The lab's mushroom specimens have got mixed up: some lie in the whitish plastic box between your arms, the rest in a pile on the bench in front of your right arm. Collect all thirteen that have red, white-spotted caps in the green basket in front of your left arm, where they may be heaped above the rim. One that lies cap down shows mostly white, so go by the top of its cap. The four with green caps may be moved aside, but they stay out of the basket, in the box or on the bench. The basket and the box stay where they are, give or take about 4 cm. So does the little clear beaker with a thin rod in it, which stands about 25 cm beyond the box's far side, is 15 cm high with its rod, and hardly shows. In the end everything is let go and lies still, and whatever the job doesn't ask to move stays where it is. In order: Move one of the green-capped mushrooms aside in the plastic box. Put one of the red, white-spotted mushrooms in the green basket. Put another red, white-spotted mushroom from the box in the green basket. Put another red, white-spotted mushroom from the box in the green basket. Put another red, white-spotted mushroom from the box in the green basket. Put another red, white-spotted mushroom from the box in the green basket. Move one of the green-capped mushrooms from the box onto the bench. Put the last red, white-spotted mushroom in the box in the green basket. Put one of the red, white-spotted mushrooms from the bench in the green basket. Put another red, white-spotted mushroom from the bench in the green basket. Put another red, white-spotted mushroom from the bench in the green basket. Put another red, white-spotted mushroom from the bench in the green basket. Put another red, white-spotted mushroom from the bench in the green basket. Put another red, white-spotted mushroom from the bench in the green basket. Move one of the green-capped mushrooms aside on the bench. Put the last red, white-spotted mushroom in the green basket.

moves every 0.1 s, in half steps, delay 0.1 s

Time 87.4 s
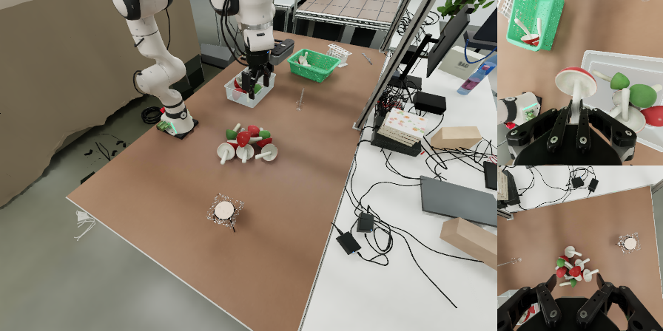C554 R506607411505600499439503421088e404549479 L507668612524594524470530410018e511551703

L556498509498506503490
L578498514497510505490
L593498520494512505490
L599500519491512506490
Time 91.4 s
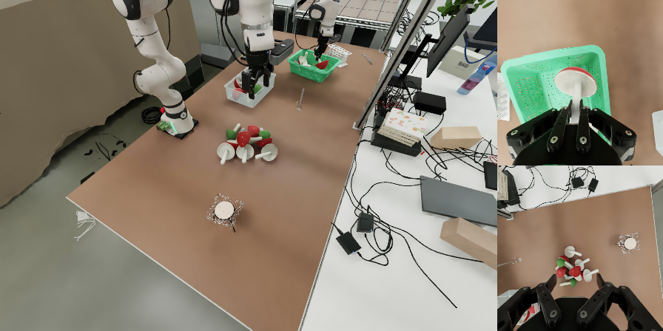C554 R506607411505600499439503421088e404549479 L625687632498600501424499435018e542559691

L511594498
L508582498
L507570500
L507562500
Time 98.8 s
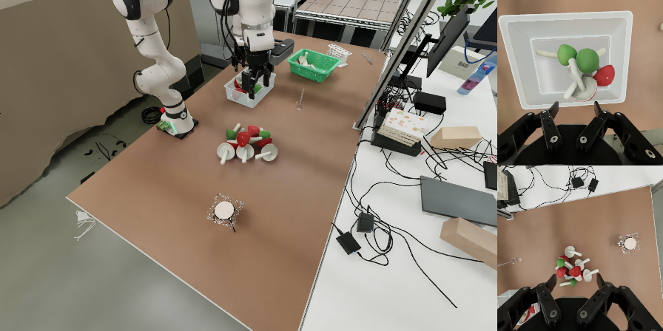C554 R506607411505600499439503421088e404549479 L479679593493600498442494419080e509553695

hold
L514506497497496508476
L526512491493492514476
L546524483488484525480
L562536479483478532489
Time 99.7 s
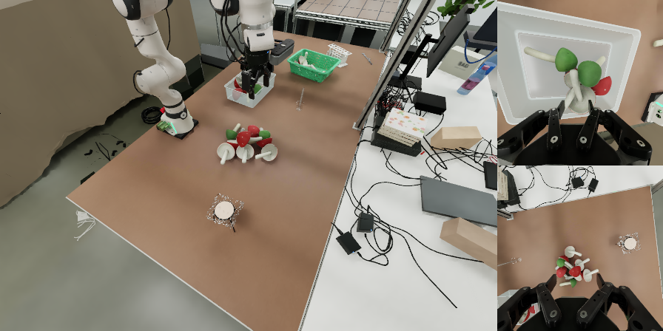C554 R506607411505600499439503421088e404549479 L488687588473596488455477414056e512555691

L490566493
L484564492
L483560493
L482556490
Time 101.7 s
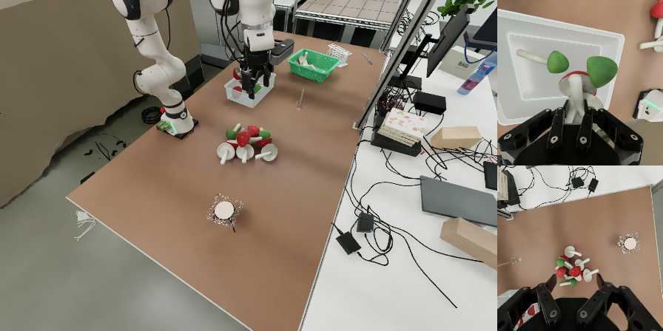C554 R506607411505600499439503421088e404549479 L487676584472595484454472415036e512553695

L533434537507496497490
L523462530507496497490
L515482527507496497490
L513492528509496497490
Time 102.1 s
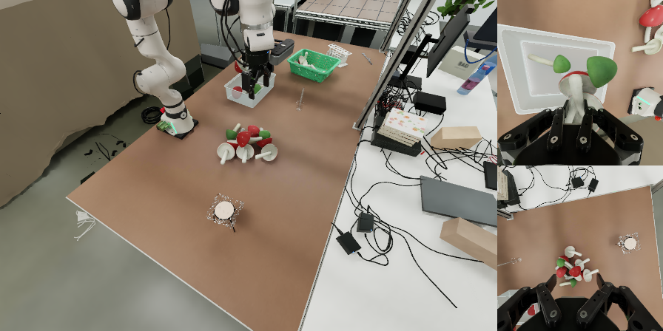C554 R506607411505600499439503421088e404549479 L490669585472595483455472416036e513551702

L513492528509496497490
L514492526508496496490
L513490521507496497490
L509490516
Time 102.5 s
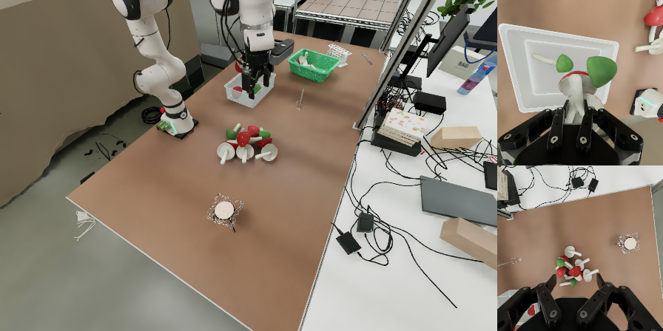C554 R506607411505600499439503421088e404549479 L490669587473595486455475414036e513551703

L505492511
L503498507
hold
hold
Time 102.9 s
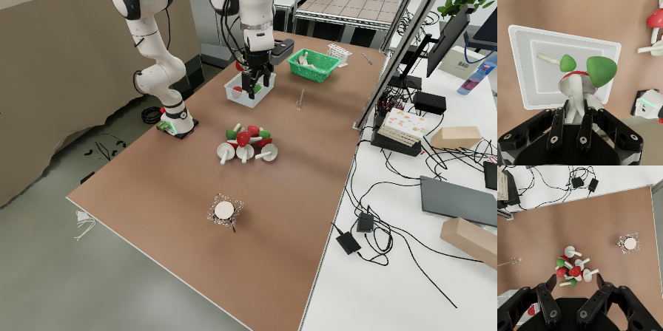C554 R506607411505600499439503421088e404549479 L491668589474596487456476413036e513551704

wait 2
L498500496
L498500496
L498500496
L498500496
L498500496
L498500496
L502502501498508499490
L505504506498516499490
L508508513494532498490
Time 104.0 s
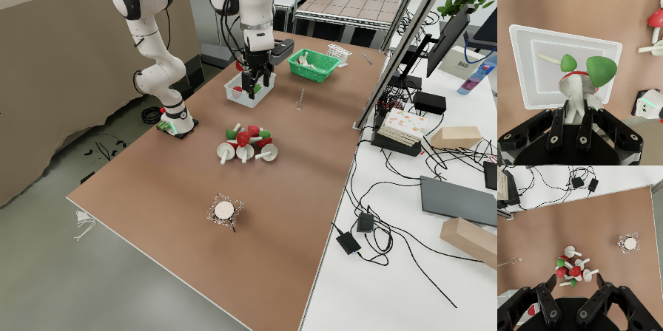C554 R506607411505600499439503421088e404549479 L491668589474596487455476414036e513551704

L512512518494544498490
L516514523494552498490
L518516524494554498490
L516516523493556500490
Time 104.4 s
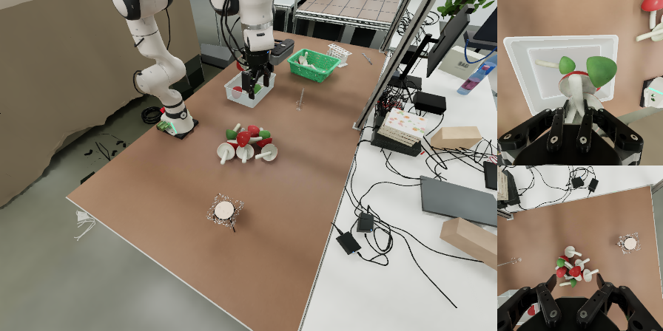C554 R506607411505600499439503421088e404549479 L493669591474596490437475427036e513551704

L515516525493558500490
L515516525493558500490
L513516523493558500490
L513516523493556500490
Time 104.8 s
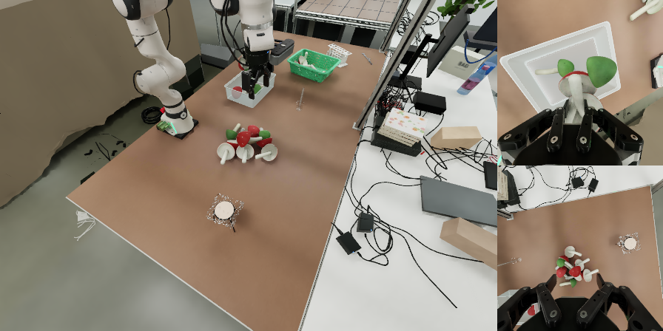C554 R506607411505600499439503421088e404549479 L495671594473596493419474448036e514551704

L515518525493558500490
L515518525493558500490
L516520526494558498490
L518520524492558497490
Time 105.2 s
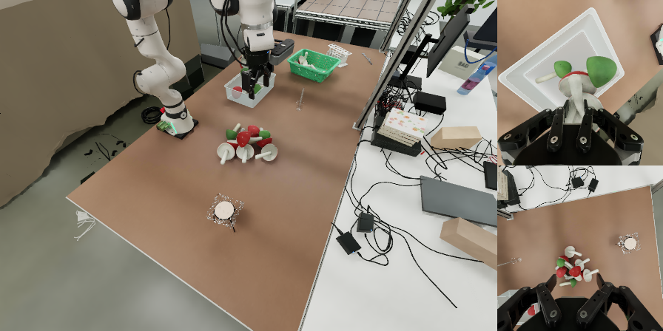C554 R506607411505600499439503421088e404549479 L497673597473596497408473472036e514551704

L518520524492558497490
L516520523494558498490
L514520522494558498490
L514520519494558498490
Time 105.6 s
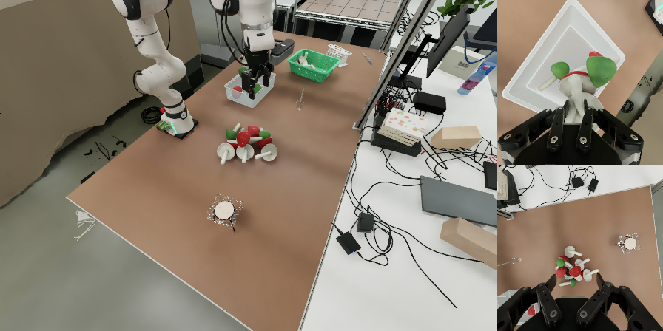C554 R506607411505600499439503421088e404549479 L499675600475597500403475499036e514551704

L514522519494558498490
L515534520496548499490
L516544523497536501490
L514560519499524502490
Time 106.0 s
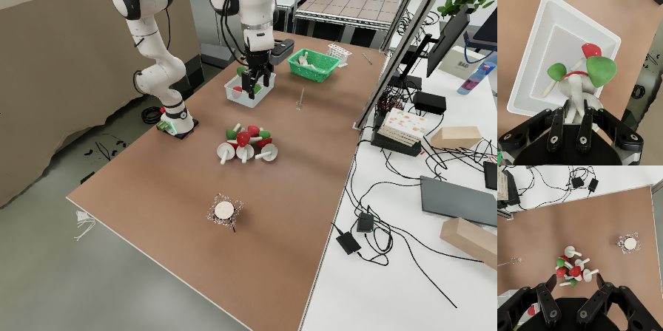C554 R506607411505600499439503421088e404549479 L500678602477597503405477522036e514551703

L510572510499514502490
L507572500497508501490
L503568495496506502490
L499558494498504503490
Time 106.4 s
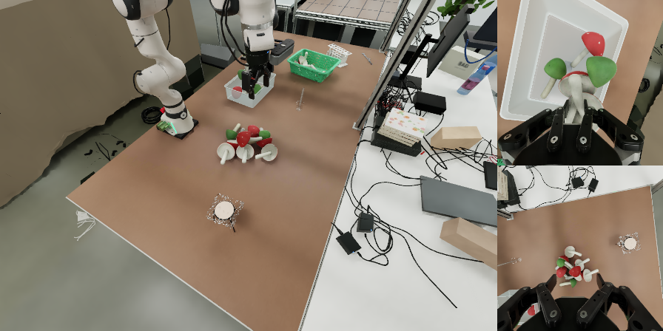C554 R506607411505600499439503421088e404549479 L502687605478597505406478526036e514552699

L495552494497504505490
L493548493497504505490
L493548493495502504490
L492548494495502504490
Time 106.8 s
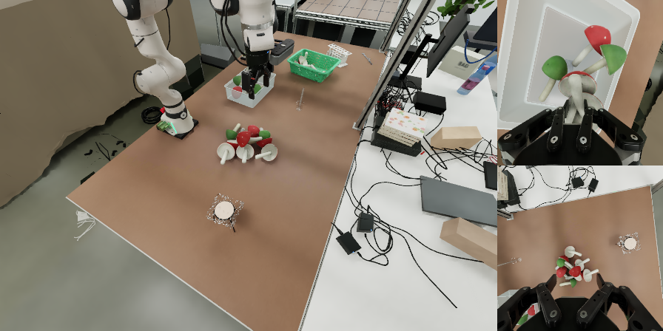C554 R506607411505600499439503421088e404549479 L503693604478597505406477527036e514554694

L492548494
L491536496496504502522
L491526496496504502522
L491518496496502502522
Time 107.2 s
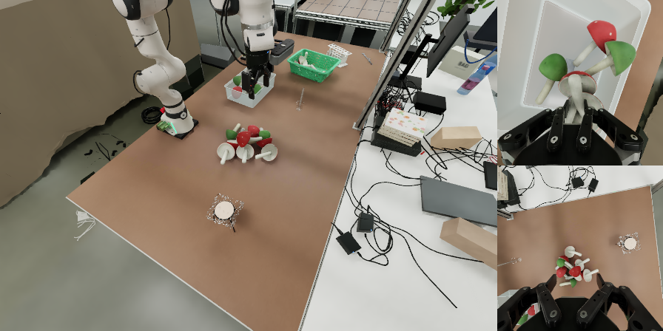C554 R506607411505600499439503421088e404549479 L503697604478597505406477527043e514555691

L491514496496502502515
L491512496496502502506
L491512496
L498490496
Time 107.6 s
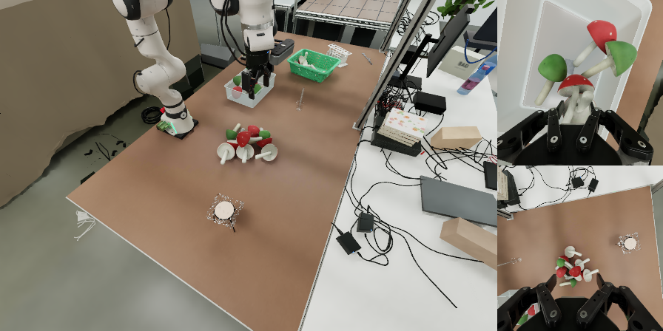C554 R506607411505600499439503421088e404549479 L502698604477597504407477527059e514555691

L506468499
L511440498
L516418498
L513398492502506501522
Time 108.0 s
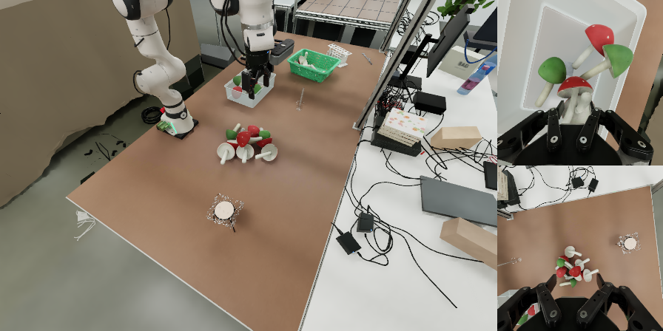C554 R506607411505600499439503421088e404549479 L502694602477597502407477528059e514554693

L511388483503510499522
L509408477501524496518
L506432473500536493509
L504456469498546492500
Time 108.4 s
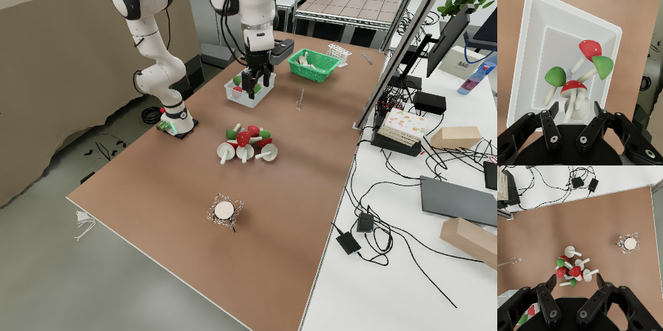C554 R506607411505600499439503421088e404549479 L502681598478597502410479538081e514552698

L500470461498552492500
L497480452497554491500
L495484443498554489500
L495490436498556489500
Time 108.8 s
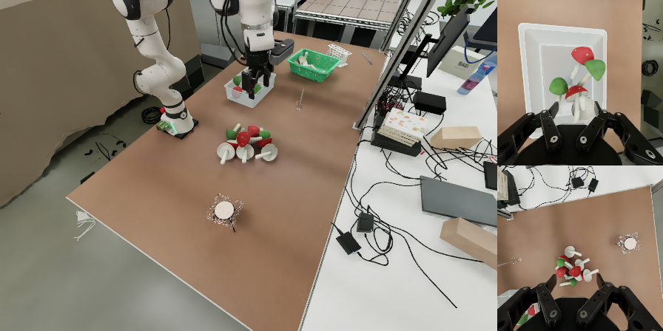C554 R506607411505600499439503421088e404549479 L500677592482598501422485560081e514553695

L494490431501556488500
L497494433501556488500
L499494437499556487500
L502496443499556487500
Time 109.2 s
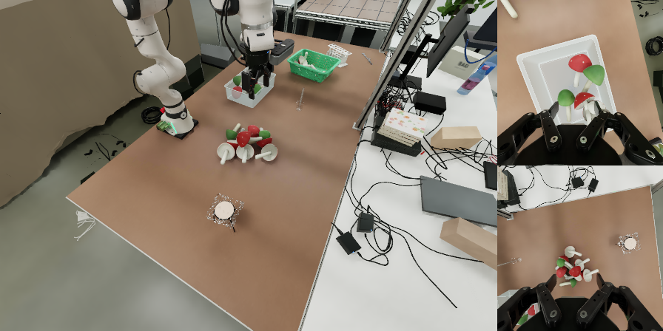C554 R506607411505600499439503421088e404549479 L498677583487599501441491580081e513556689

L503496446499554487500
L504496447499554487500
L504498447499552487500
L507498461501540491500
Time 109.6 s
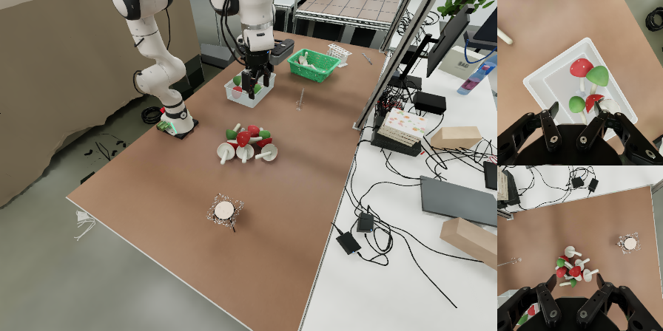C554 R506607411505600499439503421088e404549479 L496677575492600500464498593081e512558683

L508498467501534491500
L510498471503530492500
L512496472502528489500
L512496475504524491500
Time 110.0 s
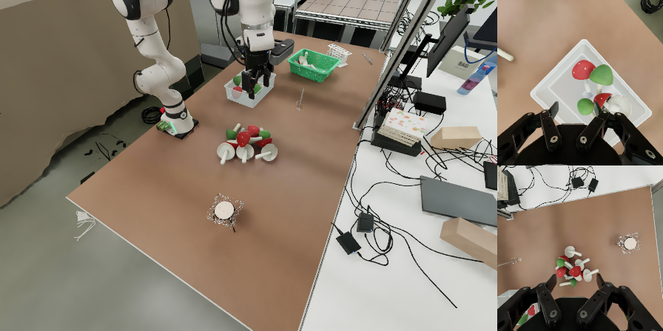C554 R506607411505600499439503421088e404549479 L495677570494600498480500598081e512560680

L512496482504518491500
L514496483503516492500
L514496483503518492500
L512496482503518492500
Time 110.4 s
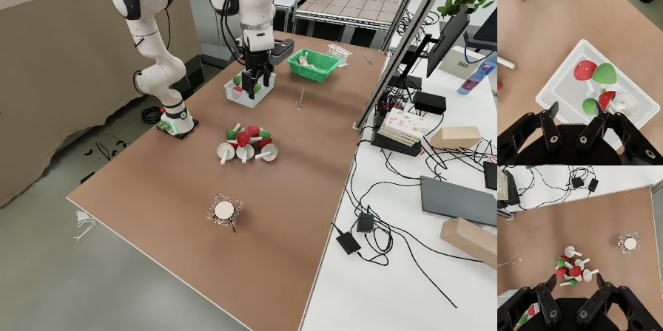C554 R506607411505600499439503421088e404549479 L494677567495600497488502599081e511561678

L513496485503516492500
L515496488504510493500
L516496494504506493500
L519496496504504493500
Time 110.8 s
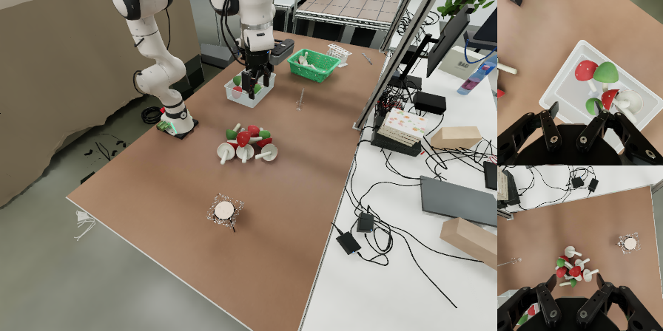C554 R506607411505600499439503421088e404549479 L493677566495600497494503600081e511562677

L518496498504502493500
L517494500506502495500
L516496498505500496500
L513496499
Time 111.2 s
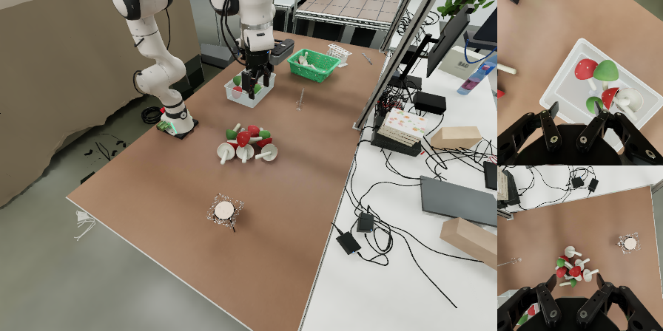C554 R506607411505600499439503421088e404549479 L495677565497600498496502600081e511562676

L508500498
hold
hold
hold
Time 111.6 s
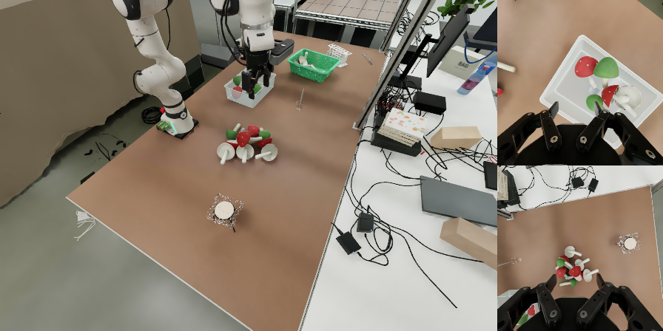C554 R506607411505600499439503421088e404549479 L496677565498600499495501600081e512563675

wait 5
L504500515501492498500
L509502530503486499500
L517506557504476498500
L524510582507468497500
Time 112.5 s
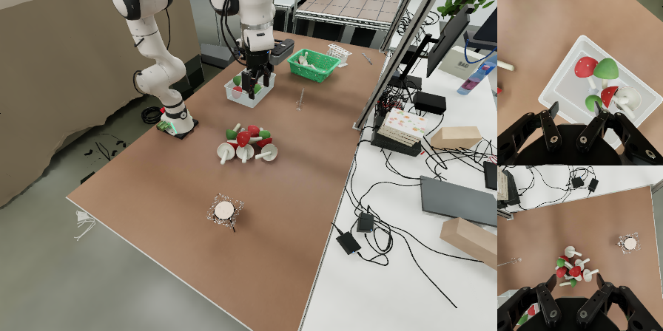C554 R506607411505600499439503421088e404549479 L496678566498600500490499600080e512562676

L530508602508460496500
L531504611508456496500
L533502615506454495500
L534502617505456496500
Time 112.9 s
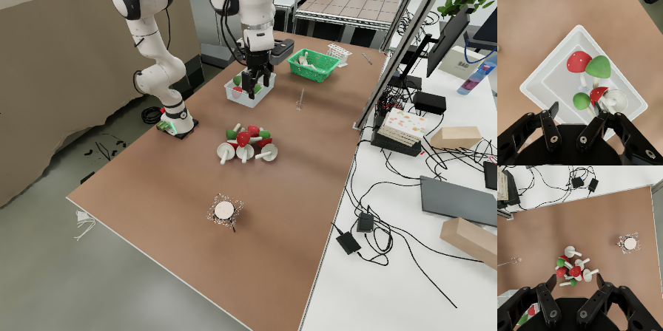C554 R506607411505600499439503421088e404549479 L500680578500600506471494595080e512559681

L534504617505458496476
L532504616502460497476
L530506612502460497479
L528506611501458498489
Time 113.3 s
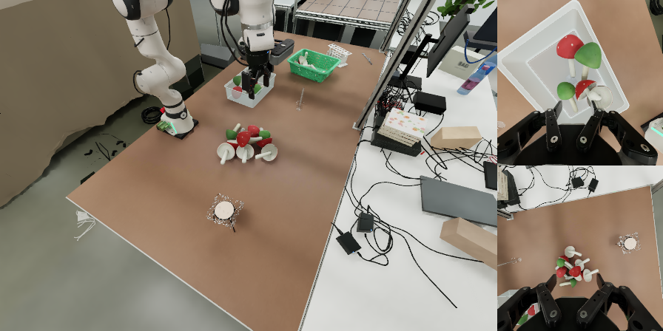C554 R506607411505600499439503421088e404549479 L504682593501599511452491587058e513555689

L526516605501458498500
L525526599501458498500
L514548575497470501500
L508568552493480503500
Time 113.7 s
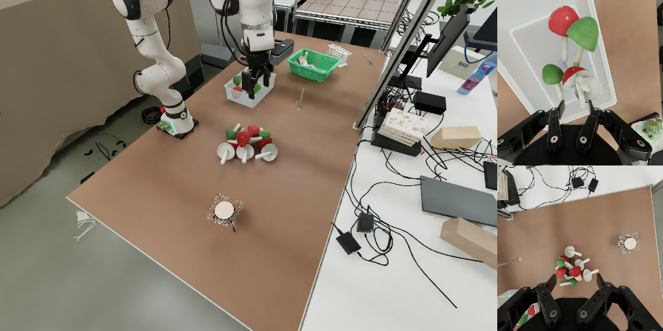C554 R506607411505600499439503421088e404549479 L509685607502599516437489577056e513553695

L500572532492488504500
L498572521492492504500
L497568512495494504500
L497566508495494504500
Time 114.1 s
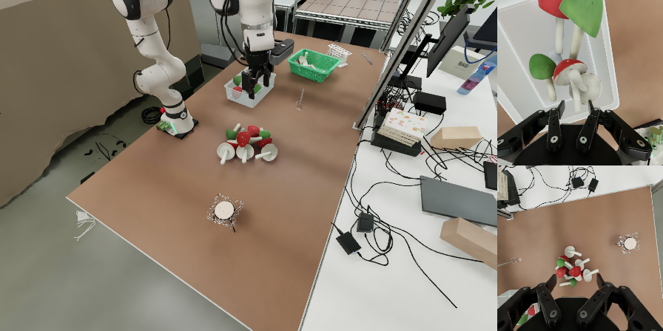C554 R506607411505600499439503421088e404549479 L509695611502599515435490575056e513554694

L497562505495494504500
L497560505493496503500
L496544502493496503460
L497528501493496503460
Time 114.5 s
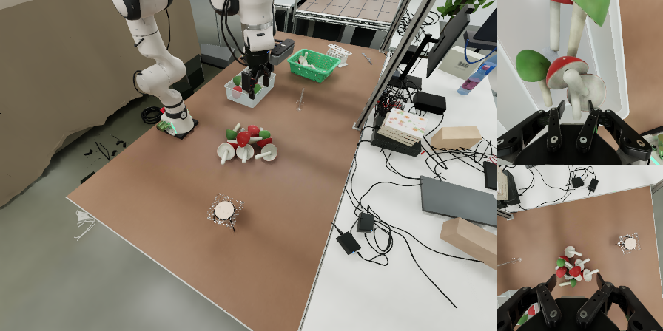C554 R506607411505600499439503421088e404549479 L509703612501599515435489575053e513555689

L496514499493496503460
L497506498493496503460
L496504499493496503467
L496504499493496503477
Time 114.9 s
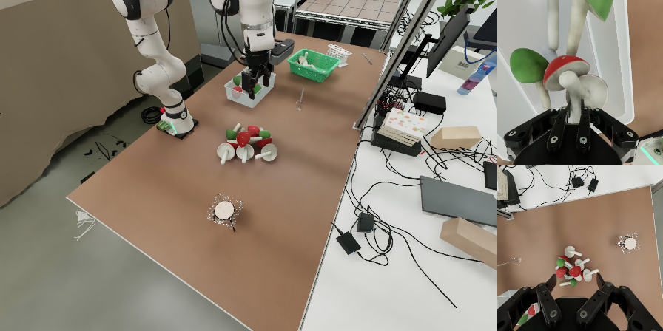C554 R506607411505600499439503421088e404549479 L509704612501599515434490575020e513556688

L499482494496496502480
L505460486497498501480
L507432476497500501480
L507408471
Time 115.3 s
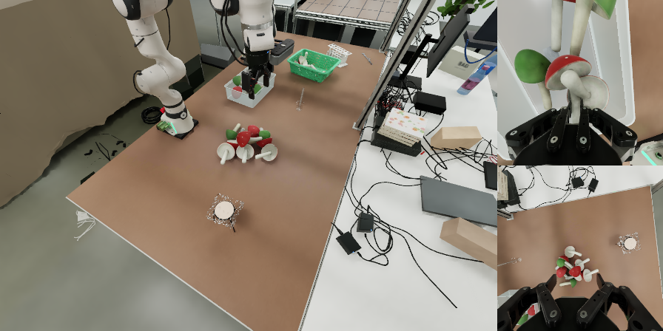C554 R506607411505600499439503421088e404549479 L509703610500599512433491574020e513555690

L507382478
L506364487
L518352502
L530348513
